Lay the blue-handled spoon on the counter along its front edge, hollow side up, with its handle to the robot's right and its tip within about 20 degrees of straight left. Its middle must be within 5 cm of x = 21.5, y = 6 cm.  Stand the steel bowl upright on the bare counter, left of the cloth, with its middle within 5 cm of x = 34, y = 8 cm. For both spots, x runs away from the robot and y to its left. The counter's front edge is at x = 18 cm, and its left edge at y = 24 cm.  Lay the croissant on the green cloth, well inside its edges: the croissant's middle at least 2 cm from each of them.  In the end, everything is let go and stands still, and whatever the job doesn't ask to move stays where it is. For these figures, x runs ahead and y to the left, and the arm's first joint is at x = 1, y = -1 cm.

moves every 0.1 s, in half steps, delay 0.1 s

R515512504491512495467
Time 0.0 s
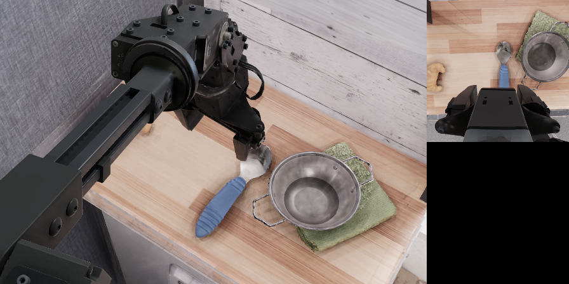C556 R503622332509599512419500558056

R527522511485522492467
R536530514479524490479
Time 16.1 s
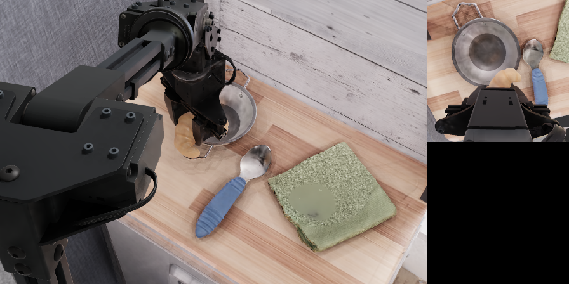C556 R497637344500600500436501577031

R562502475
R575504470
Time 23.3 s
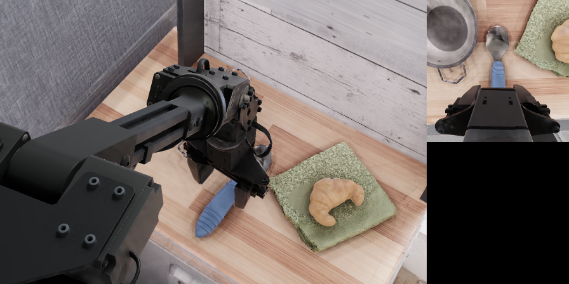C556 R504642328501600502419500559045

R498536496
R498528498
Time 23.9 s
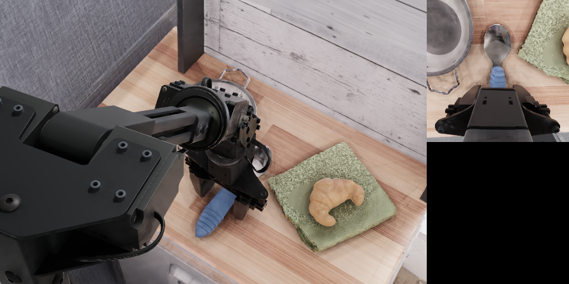C556 R504648328501600501419501559042

R498504498498500500487
R500504500498500502487
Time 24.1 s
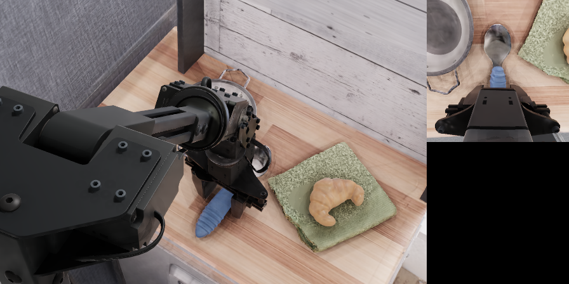C556 R504648328501600501419501558034

R500502500500500500487
R500502500500500500487
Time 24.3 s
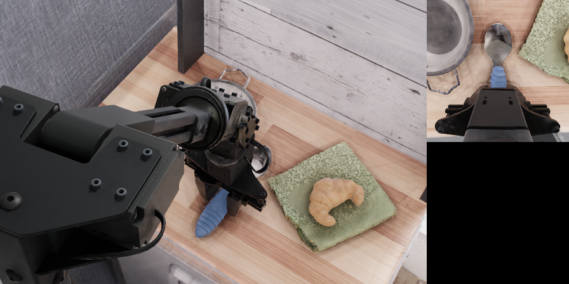C556 R504649328501600501419501558025

R502500500500502500488
R500500498500500500488
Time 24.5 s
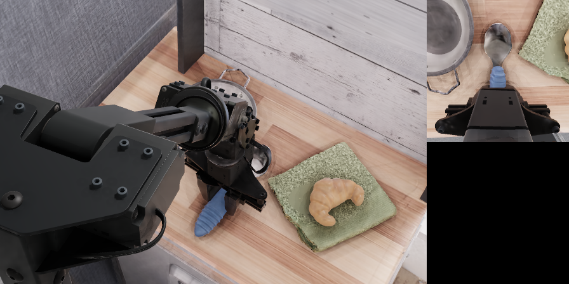C556 R504649328501600501419501558021

R500500500500500500494
R500500500500500500494
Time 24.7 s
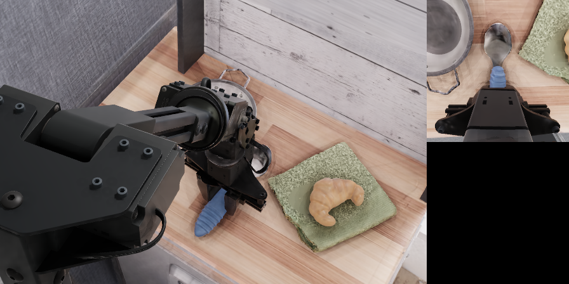C556 R504649328501600501419501558021

R500484500500500500494
R502464502500502500504
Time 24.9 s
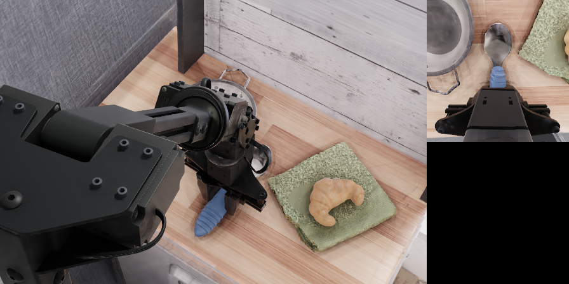C556 R504649328501600500419501558021

R502450500
R503440506
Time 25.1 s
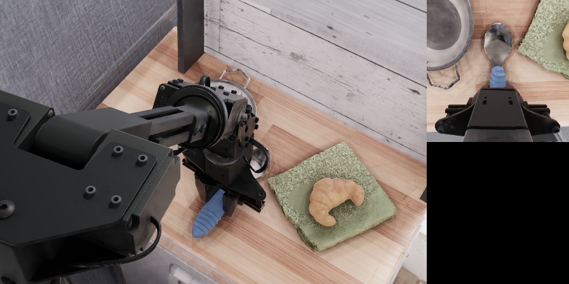C556 R503646327500600498419501559021

R503460506
R505480506
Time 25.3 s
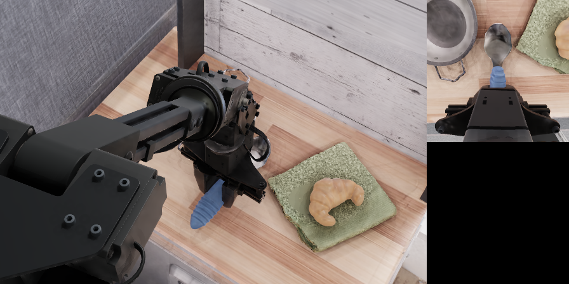C556 R503642327500600499419500559021

R502492502
R502494502
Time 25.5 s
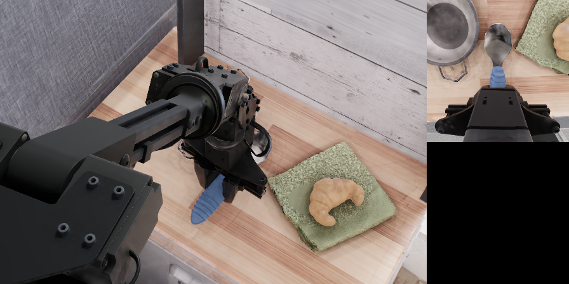C556 R503641327500600500419500559021

R502494502
R502494502
R502494502
R502496502
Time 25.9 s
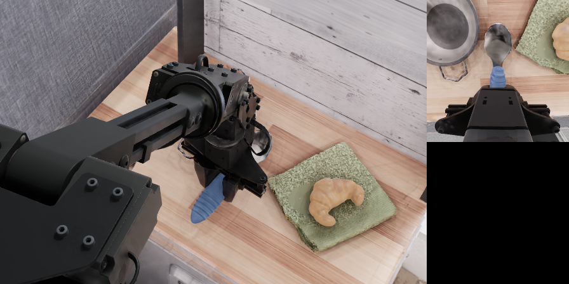C556 R503640328500600500419500559021

hold
hold
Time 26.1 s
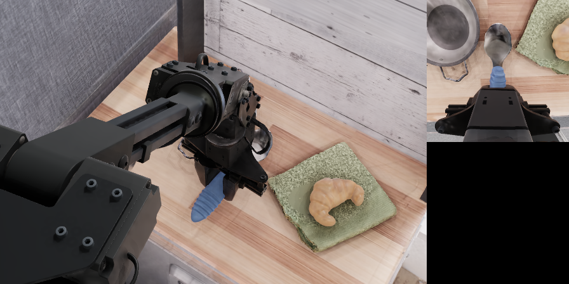C556 R504640328500600500419500559021

hold
R500484498500494500500
R500464498500488500500
R498464500502476500500
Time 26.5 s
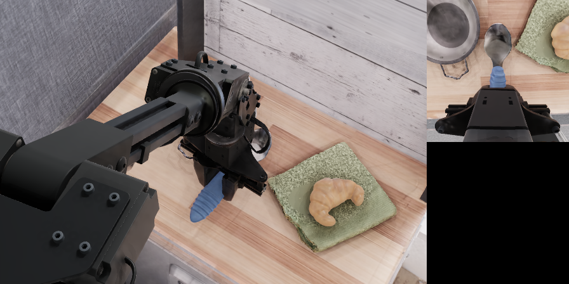C556 R503638327500600499418500558021

R498472502502464500500
R498478498500462500500
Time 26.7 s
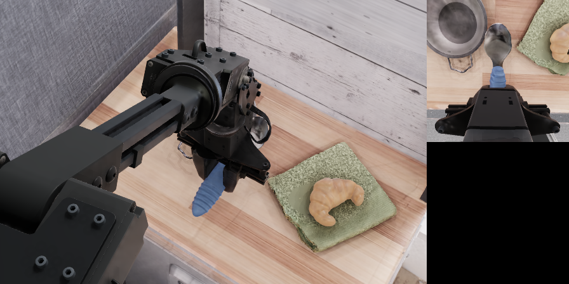C556 R503635327500600500413500549021

R496480498502462500500
R494480497502462500500
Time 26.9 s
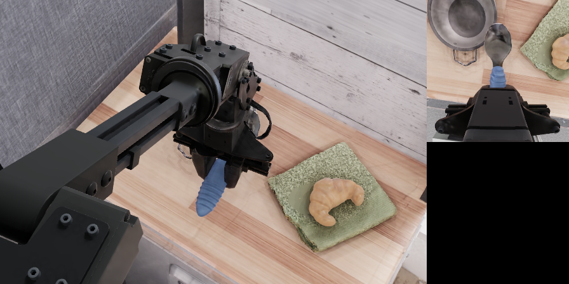C556 R503633327500600500407500537021

R492480497500462500500
R487488491500462500500
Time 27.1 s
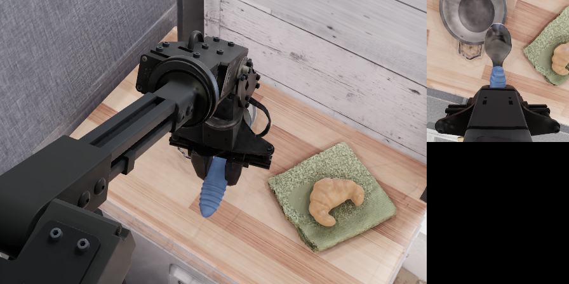C556 R503631326499600499403500524021

R483494490502460498500
R481500488502460500500
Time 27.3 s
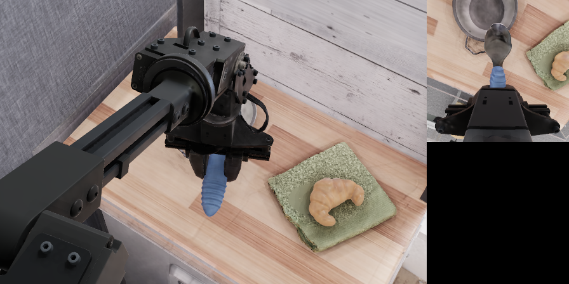C556 R502629326500600501401500511021

R480508486498460500500
R485516492500462500500
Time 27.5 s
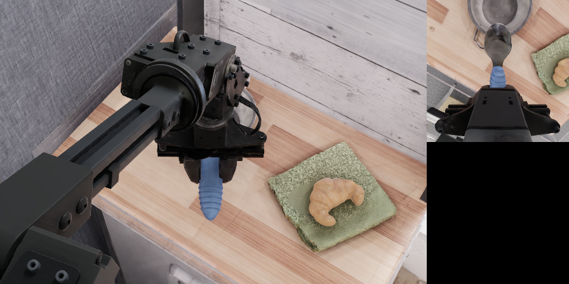C556 R500629325500600500400500497021

R485522494500460500500
R489526495500460500500
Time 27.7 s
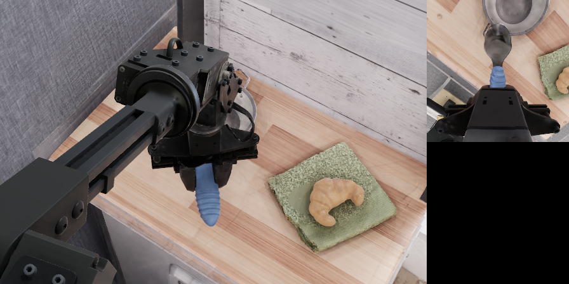C556 R499630324500600500401500483021

R492526497500460500500
R494526497500462500500
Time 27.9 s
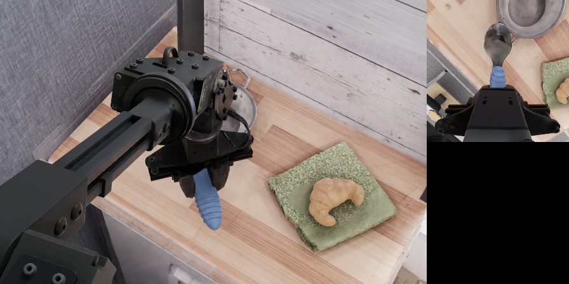C556 R498632324500600501405500469021

R491526495498462502500
R494526497498462502500
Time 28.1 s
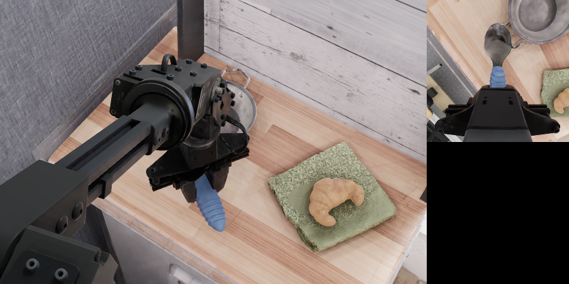C556 R498634323501600501410501457021

R494526499498462500500
R494528497498462500500
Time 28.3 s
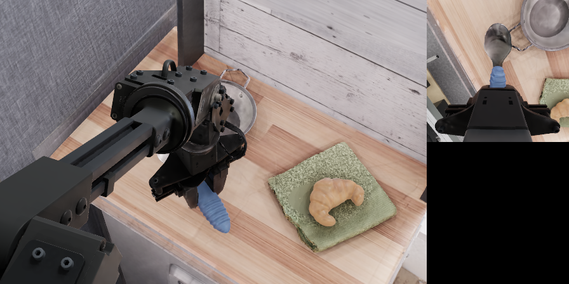C556 R498636323501600501417501445021

R494528497498460500500
R496528498500462502500
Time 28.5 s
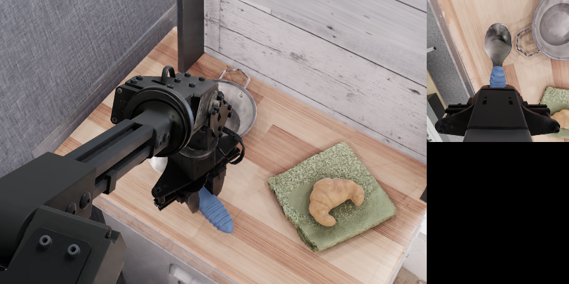C556 R498638323501600501425501434021

R496528496498462502500
R495532494498478500500
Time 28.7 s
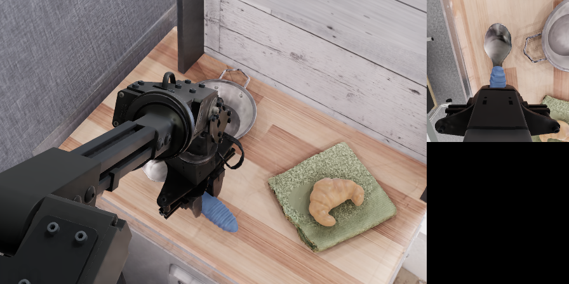C556 R498640323501600501436501423021

R496530496498494500500
R496528496
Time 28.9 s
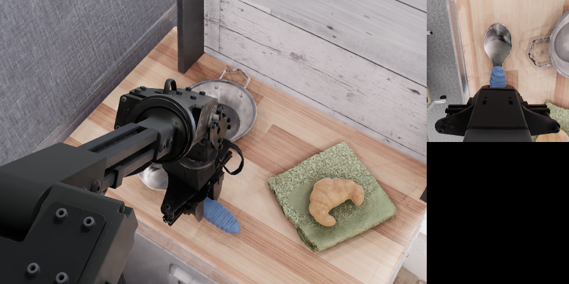C556 R498643323501600501440501420021

R496524496
R496522496
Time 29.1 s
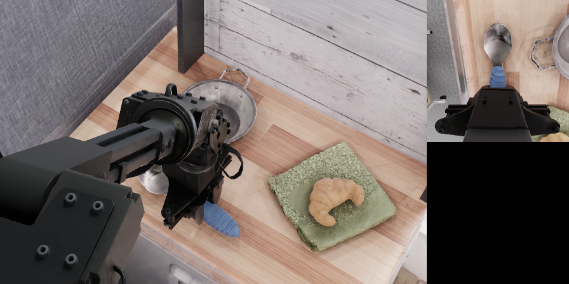C556 R498645323501600500440501420021

R496522498
R494522499
